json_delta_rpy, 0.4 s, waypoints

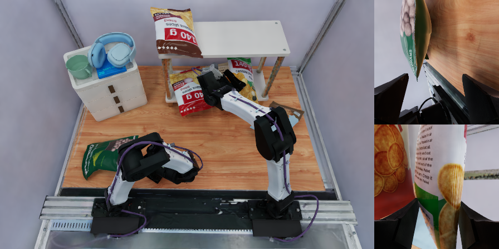R 472 -183 187, 75 -57 -34, -1 -51 86, 54. L 154 227 58, 50 77 -40, -17 -37 -91, 82. Camera -166 13 953, 51 2 -86, 2 -100 -2

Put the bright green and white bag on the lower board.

{"right": {"position": {"x": 16.4, "y": -12.3, "z": 8.0}, "rotation": {"roll": -1.5, "pitch": -0.6, "yaw": -1.9}, "grip": 0.59}, "left": {"position": {"x": -6.5, "y": 19.6, "z": 21.5}, "rotation": {"roll": 9.3, "pitch": 3.3, "yaw": 1.3}, "grip": 1.00}}
